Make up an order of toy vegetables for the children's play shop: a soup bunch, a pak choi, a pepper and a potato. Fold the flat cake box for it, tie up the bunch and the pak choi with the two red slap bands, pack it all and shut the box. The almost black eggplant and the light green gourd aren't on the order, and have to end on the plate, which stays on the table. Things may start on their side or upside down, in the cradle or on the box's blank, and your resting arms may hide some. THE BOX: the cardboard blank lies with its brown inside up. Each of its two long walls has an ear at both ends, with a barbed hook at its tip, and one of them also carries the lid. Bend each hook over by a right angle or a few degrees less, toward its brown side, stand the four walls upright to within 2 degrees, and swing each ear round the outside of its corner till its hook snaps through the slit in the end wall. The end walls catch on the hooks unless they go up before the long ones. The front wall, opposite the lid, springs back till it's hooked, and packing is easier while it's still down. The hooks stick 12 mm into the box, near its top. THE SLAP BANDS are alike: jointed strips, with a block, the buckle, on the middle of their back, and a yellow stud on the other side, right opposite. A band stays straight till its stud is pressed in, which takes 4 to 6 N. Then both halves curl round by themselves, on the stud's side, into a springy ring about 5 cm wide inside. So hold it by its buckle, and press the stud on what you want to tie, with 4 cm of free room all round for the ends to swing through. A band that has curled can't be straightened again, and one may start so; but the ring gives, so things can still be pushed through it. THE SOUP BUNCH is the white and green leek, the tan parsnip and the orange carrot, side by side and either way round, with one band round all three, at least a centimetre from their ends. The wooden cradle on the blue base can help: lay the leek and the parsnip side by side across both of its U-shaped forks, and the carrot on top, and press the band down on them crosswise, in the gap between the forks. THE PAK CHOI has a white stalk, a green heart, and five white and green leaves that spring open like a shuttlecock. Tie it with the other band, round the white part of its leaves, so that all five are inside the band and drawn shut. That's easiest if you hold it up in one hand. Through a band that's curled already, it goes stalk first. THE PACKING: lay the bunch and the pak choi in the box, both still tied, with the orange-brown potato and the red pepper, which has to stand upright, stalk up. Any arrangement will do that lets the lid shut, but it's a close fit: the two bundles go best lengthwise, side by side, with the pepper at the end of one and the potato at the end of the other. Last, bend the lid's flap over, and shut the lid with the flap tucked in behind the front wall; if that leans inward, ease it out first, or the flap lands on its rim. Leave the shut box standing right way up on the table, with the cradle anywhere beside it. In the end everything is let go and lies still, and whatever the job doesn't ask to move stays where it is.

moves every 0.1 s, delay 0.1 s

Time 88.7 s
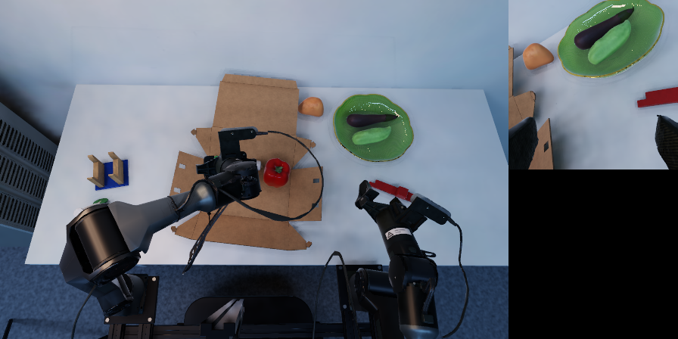C569 R582670303511561578580541457084 L476678326470583547406483470054

R531510516481536523495 L411485502496468489500
R531514516482536521492 L412486492497467488500
R534516515482537520495 L413487485498467487500
R536520513483539518493 L415488475500466486500
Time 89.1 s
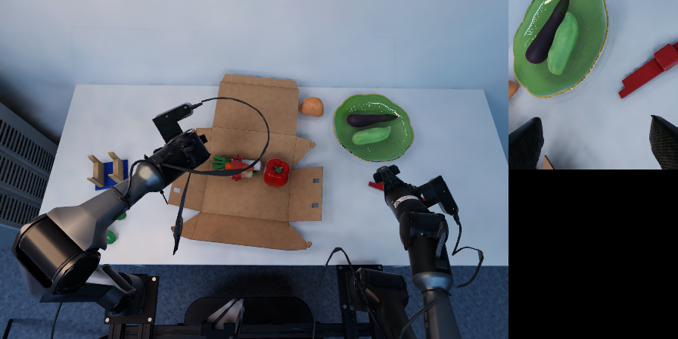C569 R591674309520580557544545422076 L447673326466588534422494437054

R537523512483539517495 L418489469501466486500
R538528509483540515492 L424490460504464485500
R539530507483541513495 L428491453505463485500
R537533503484539511493 L437493446508462485500
